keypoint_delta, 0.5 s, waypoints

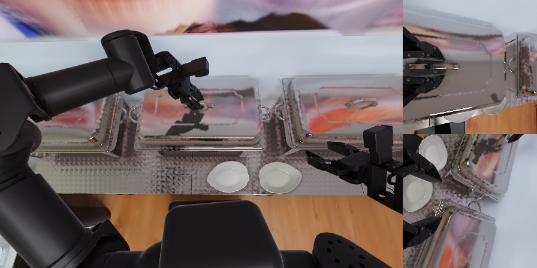R 364 580 151, -21 79 58, 94 0 34, 78. L -25 613 342, 46 89 -1, -1 0 -100, 33. Camera 903, -3 94 33, 100 3 0

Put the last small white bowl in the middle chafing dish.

R500500500496500498504500502 L473447501500499487501499514
